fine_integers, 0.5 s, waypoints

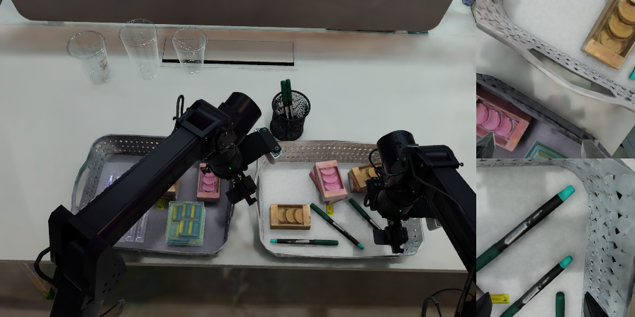R 316 -276 84, -2 -1 -100, -100 1 2, 61. L 385 11 122, 11 -19 -98, -87 -50 0, 62. Camera 16 5 870, 49 0 -87, 3 -100 1
31625,-27601,8426,21959,-22155,-180,6128,38469,1105,12214,26053,-15120,2889,6199

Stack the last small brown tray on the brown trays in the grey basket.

31620,-28774,8079,22345,-21952,-167,6177,35110,-7897,9928,21154,-20385,2689,6234
